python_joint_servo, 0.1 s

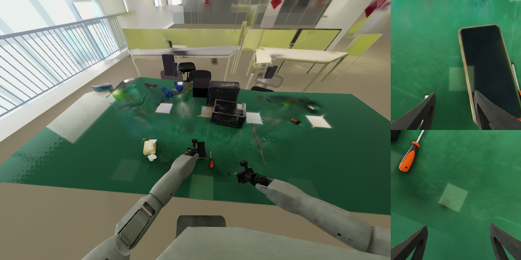R joints -4 -59 53 103 -62 -21 -21, 427 -268 131, 54 19 -82, 34 -94 0, 76. L joints 14 16 -38 -76 48 37 -32, 611 70 117, 58 -7 -81, -9 -100 1, 49. Torso joints -65. Base. Camera 159 60 959, 63 0 -78, 1 -100 0
right.servo_j([-0.075, -1.036, 0.924, 1.796, -1.090, -0.362, -0.375])
right.gripper.move(0.076)
left.servo_j([0.240, 0.278, -0.668, -1.333, 0.842, 0.640, -0.565])
left.gripper.move(0.049)
torso.move(-0.065)
base.move(0.000, 0.000, 0.000)

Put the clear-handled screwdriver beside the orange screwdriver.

right.gripper.move(0.077)
left.servo_j([0.212, 0.356, -0.680, -1.377, 0.842, 0.640, -0.493])
base.move(0.000, 0.000, 0.001)
